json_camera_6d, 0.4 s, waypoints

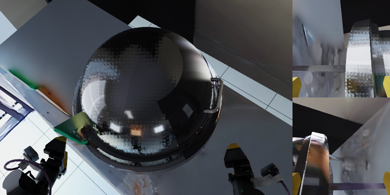R 275 171 750, 9 -77 64, 44 60 67, 93. L -273 163 822, 24 -71 66, 20 -63 -75, 93. Camera 995, -13 -43 -89
{"right": {"position": [0.275, 0.171, 0.750], "rotation": [0.896, -0.220, -0.386, 0.436, 0.604, 0.667], "gripper": 0.093}, "left": {"position": [-0.273, 0.163, 0.822], "rotation": [-0.949, -0.315, 0.010, 0.201, -0.630, -0.750], "gripper": 0.093}}

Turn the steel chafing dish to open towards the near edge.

{"right": {"position": [0.235, 0.166, 0.756], "rotation": [0.974, -0.084, -0.212, 0.226, 0.493, 0.840], "gripper": 0.093}, "left": {"position": [-0.270, 0.144, 0.815], "rotation": [-0.978, -0.162, 0.129, -0.031, -0.502, -0.864], "gripper": 0.093}}
